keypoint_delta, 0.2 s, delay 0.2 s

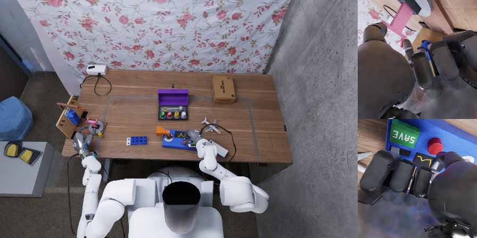R 58 1224 532, -30 95 -8, -27 -17 -95, 0, tips -48 -160 222, -51 -164 224, -21 -142 134, -1 -145 130, 17 -145 120. L -520 1208 598, 26 57 78, -95 3 30, 39, tips -79 143 216, -79 193 217, -35 150 115, -16 152 116, 7 158 113. Camera 1306, 2 87 49, 100 -2 0

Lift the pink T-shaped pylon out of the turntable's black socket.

R500500500t500501501i500501500m500500500r500500500l500500500 L489511503481488508492490514i500500500l500500500
